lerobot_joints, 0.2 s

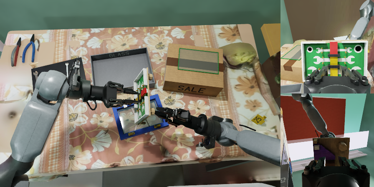R joints -6 22 -75 103 -45 24 61, 369 -44 190, 23 91 34, -1 -35 94, 37. L joints 29 -47 -7 -104 -28 30 72, 417 27 203, 0 -94 -35, -100 0 -1, 32. Camera 117 26 916, 41 -1 -91, -4 -100 0
{"right_j1.pos": -5.6, "right_j2.pos": 22.2, "right_j3.pos": -74.8, "right_j4.pos": 102.6, "right_j5.pos": -44.6, "right_j6.pos": 24.3, "right_j7.pos": 61.3, "right_grip.pos": 42, "left_j1.pos": 29.3, "left_j2.pos": -47.3, "left_j3.pos": -7.1, "left_j4.pos": -104.1, "left_j5.pos": -28.3, "left_j6.pos": 30.4, "left_j7.pos": 72.3, "left_grip.pos": 36}

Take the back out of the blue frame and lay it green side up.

{"right_j1.pos": -6.5, "right_j2.pos": 20.2, "right_j3.pos": -75.6, "right_j4.pos": 103.5, "right_j5.pos": -46.0, "right_j6.pos": 23.7, "right_j7.pos": 62.5, "right_grip.pos": 42, "left_j1.pos": 29.3, "left_j2.pos": -47.3, "left_j3.pos": -7.1, "left_j4.pos": -104.1, "left_j5.pos": -28.3, "left_j6.pos": 30.4, "left_j7.pos": 72.3, "left_grip.pos": 0}
